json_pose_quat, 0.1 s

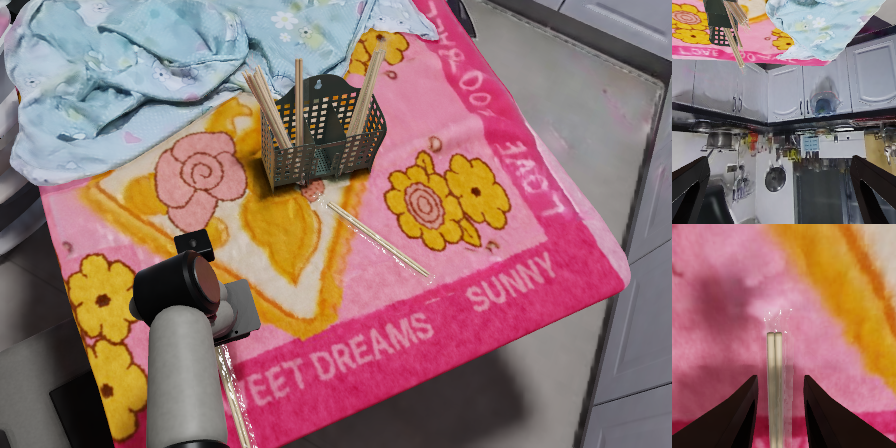R 299 -71 35, 4 12 -99, 98 -19 1, 29. L 274 258 450, 78 3 -62, -2 100 1, 89. Camera 226 -291 788, 35 32 -88, 84 -52 15
{"right": {"position": [0.299, -0.071, 0.035], "rotation": [0.035, -0.770, -0.635, -0.053], "gripper": 0.029}, "left": {"position": [0.274, 0.258, 0.450], "rotation": [0.436, -0.007, 0.900, 0.011], "gripper": 0.089}}

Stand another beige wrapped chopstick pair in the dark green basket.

{"right": {"position": [0.296, -0.068, 0.020], "rotation": [0.042, -0.767, -0.638, -0.055], "gripper": 0.030}}
